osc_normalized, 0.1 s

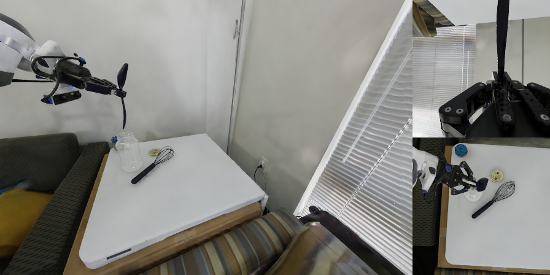R 684 244 337, 61 -69 -40, 74 67 -2, 12. Camera 405 -299 440, 76 46 -45, 54 -84 5

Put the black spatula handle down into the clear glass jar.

[-0.007, 0.005, -0.090, 0.000, 0.000, 0.000, 1.00]
